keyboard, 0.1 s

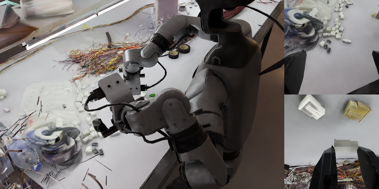R -41 610 837, -6 86 50, -99 1 -13, 26. L -68 434 460, -43 60 68, 81 -7 58, 80. Camera 656, 0 63 78, 100 0 0

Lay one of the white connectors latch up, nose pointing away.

R> d4 r3 w1 k4 e2 x7
